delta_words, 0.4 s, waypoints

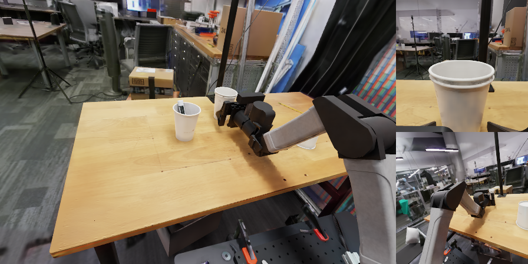R 154 357 677, -37 -6 93, 93 0 37, 74. Camera 393, 6 56 83, 99 -11 0

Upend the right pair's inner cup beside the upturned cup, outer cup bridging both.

R left 9 down 15 away 22 tipnear 2 tipright 1 close 1
